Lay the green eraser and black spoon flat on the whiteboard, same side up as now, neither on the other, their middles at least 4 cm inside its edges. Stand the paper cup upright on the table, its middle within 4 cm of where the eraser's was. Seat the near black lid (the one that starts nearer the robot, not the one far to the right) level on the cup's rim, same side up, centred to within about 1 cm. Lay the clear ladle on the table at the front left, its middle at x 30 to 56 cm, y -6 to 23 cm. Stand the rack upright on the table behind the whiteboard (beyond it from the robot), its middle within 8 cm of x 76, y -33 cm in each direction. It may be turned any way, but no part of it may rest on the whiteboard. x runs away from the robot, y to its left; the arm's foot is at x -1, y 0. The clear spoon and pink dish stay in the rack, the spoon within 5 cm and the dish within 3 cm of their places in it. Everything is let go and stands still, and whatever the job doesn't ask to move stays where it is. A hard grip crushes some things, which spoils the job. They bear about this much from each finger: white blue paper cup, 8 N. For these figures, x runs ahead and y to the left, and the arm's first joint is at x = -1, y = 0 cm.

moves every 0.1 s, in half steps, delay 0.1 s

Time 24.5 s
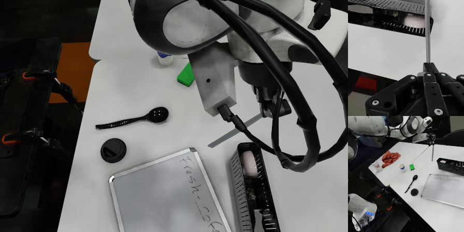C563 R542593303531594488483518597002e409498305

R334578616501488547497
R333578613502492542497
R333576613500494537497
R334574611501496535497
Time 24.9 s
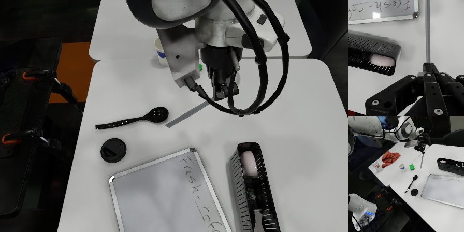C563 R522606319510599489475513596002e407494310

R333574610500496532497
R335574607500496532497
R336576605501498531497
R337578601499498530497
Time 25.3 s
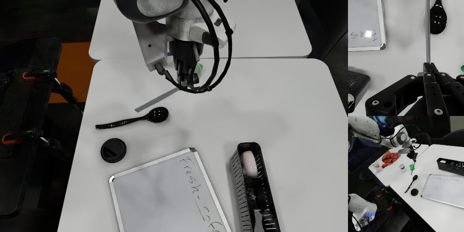C563 R502619336495599489471509595002e407492314

R340580601500498528497
R343586600500498528497
R349594601502498529497
R362600594503498527497
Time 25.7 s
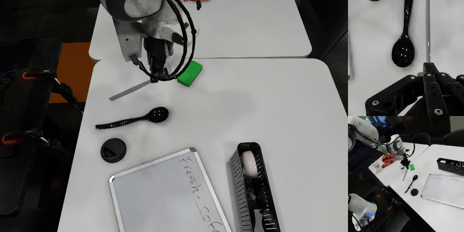C563 R481632350482598488469506595002e409493318

R374606585504500525497e538540538
R398600567504500518497e539544536
R420594552504502514497
R446578534504502509497
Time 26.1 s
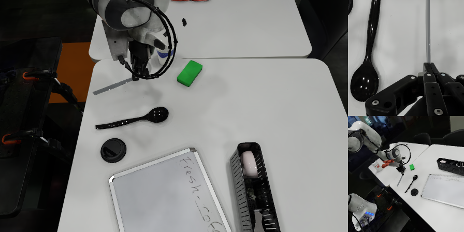C563 R465647362471595488467502594002e415499322

R467566518503502506497
R482550508
R493540505
R495530504
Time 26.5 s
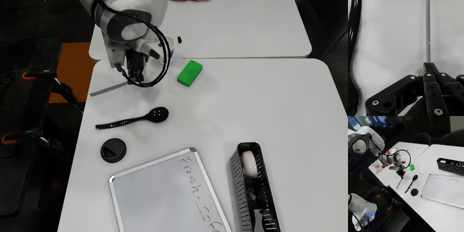C563 R460656365467594489468500595002e419505324

R494522506
R493516508
R493510508
R493508508
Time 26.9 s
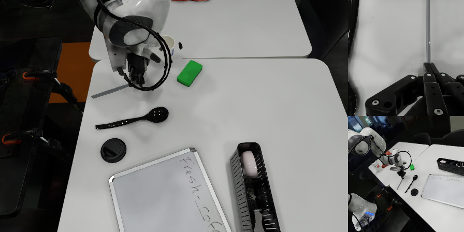C563 R460659365467594490469500595002e420507324

R493506505
R491506504
R491506504
R491506504
R491506504
R490506506
R490506506
R490504506
R491502504
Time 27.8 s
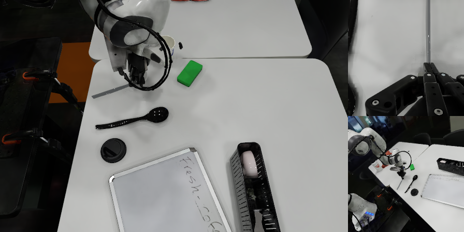C563 R460660365467594489469500595002e421508324

R492502502
R492502502
R492502502
R493500501
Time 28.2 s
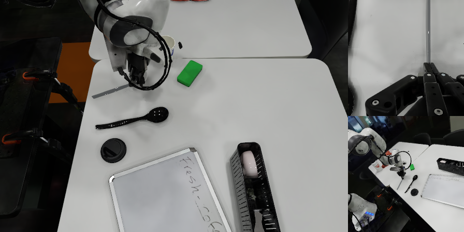C563 R460660366468594489468500595002e421508325

R496498500
R496498500
R496498500
R496498500
R496498500
R497496501
R497496501
R497496501
R497496501
R497496501
R498496499500500500540
R500496500500500500540
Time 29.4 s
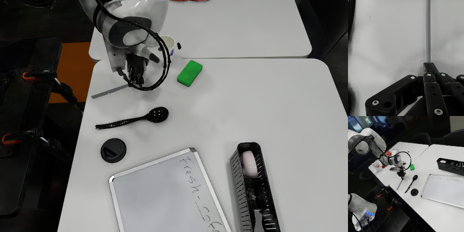C563 R459661366467594489468500595004e421508325

R500496500500500500540
R500496500500500500536
R500496500500500500527
R500496500500500500518
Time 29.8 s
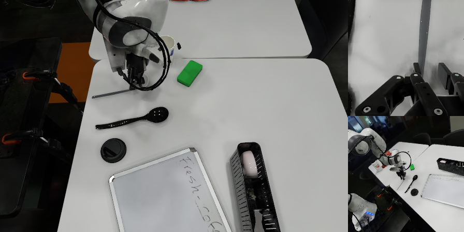C563 R459661366467594489468500595036e421508325

R500496500500500500509
R500496500
R500496500
R500496500
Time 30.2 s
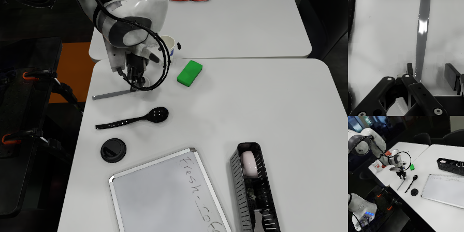C563 R459660366468594489468500595050e421508325

hold
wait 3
R498476499
R498454499
R503422499501498498500
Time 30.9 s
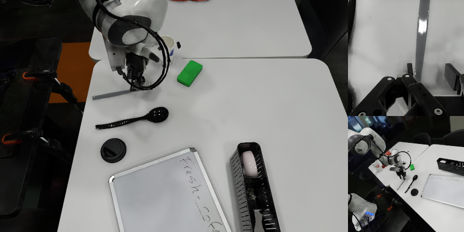C563 R459659366468594489468500595050e420506325

R504400497504494497500
R530388492517480486538
R554386485530468475538
R586406482545456461535
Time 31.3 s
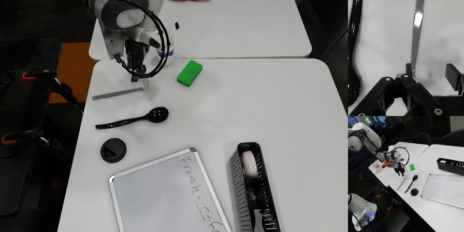C563 R463646368473596492465498594057e414498324

R607428482553446452526
R622468486553440443517
R633496497551438437508
R633526508547440437500
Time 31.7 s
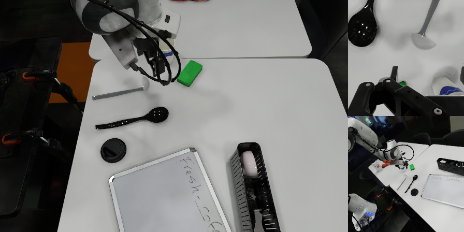C563 R481635365499599513441489580087e408493313

R633544524543444439500
R619556533537454450500e558644409
R611560535532464459500
R589558534523476472500
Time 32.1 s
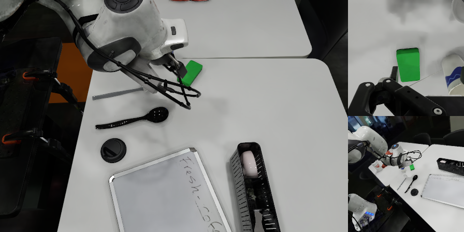C563 R496639366520592533420496560088e412504302

R570552530515484481500
R553540525510490487500
R544532520506494490500
R537524516503496490500
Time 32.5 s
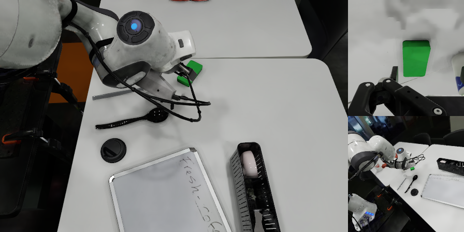C563 R503646370524588541416498554088e417516297

R533520511502496492500
R527516506501496494500
R524514502501496494500
R523512499501496494500
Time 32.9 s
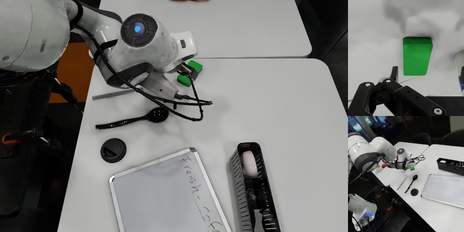C563 R504647372525587542416498554088e418519298

R522512498501496494500
R522510498499496493500
R522510498499496493500
R522510498500496496500
R522510498500496496500
R520510497500496496500
R519510499500496496500
R519510499500496496500
R519510499500496496500
R519510499500496496500
R519510499500496496500
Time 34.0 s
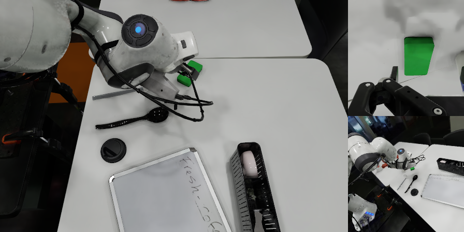C563 R505647371525587542416498554088e418519298

R516510500
R511510501
R506506501
hold
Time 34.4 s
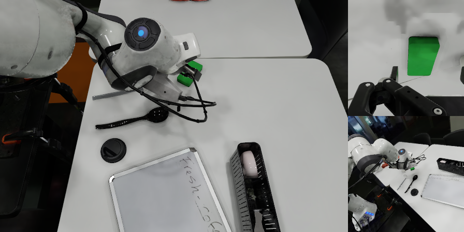C563 R507649371526587543415500553088e419522297

hold
R500494500
R498494499
R497494501
R497494501
R497494501
R497494501
R497494501
R497496501
R497496498
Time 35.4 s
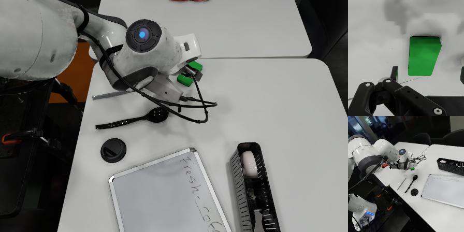C563 R507649372526586543415500553088e420523297

R497498498
R497498498
R501518507
R505538516
R512558527
R518574533498502499500
R522572531
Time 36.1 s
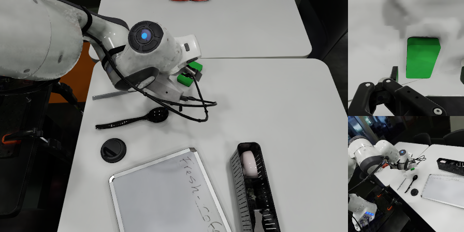C563 R507653374525587543414499552088e421525299

R524562527
R524546518501506498500
R524534511501508498500
R519524506501508498500
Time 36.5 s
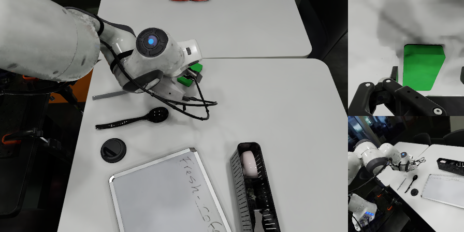C563 R509662378524587543414499551088e425532304

R516518504501506498500
R514512503501506498500
R511508501501506498500
R509506500501506498500
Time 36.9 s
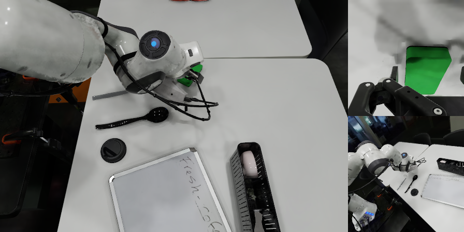C563 R510664379525587543414500551088e426535305

R507504499501506498500
R507504499501506498500
R507504499501506498500
R507504499501506498500
R505504498501506498500
R505504498501506498500
R504504500
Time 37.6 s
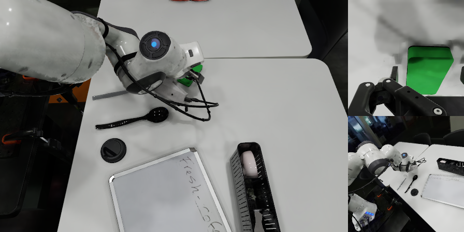C563 R511664379525587542414500552088e426535305

R504502500
R504502500
R504502500
R504502500
hold
